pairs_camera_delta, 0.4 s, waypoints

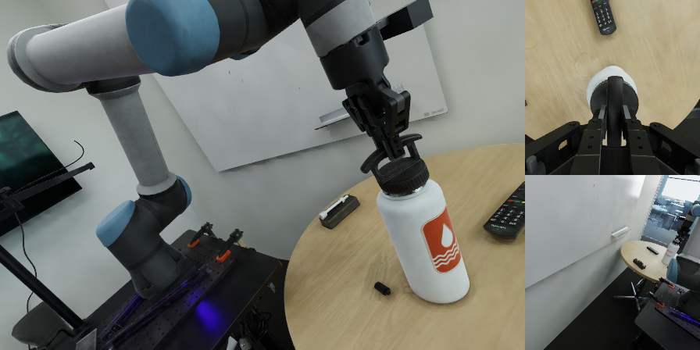R 183 -43 366, 50 81 31, 13 28 -95, 16. Camera 455, -48 -82 -31

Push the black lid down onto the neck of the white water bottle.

position x=+0 y=+6 z=+2 rotation rx=+0.0 ry=-0.4 rz=+1.0 grip=-16
